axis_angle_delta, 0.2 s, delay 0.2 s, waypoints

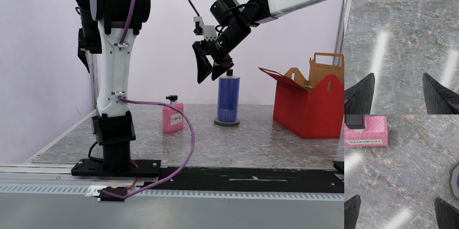R 293 79 196, 53 54 -65, 73 -68 2, 68. L 259 424 228, 62 16 -77, 25 -97 -1, 44. Camera -551 157 300, 96 4 -26, 4 -100 0

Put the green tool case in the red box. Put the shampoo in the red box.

right position: -0.4 5.5 -0.6; rotation: 0.73 -0.39 0.56 4.8; gripper: 6.8
left position: 0.1 0.0 0.0; rotation: 0.89 -0.37 -0.27 0.4; gripper: 4.4
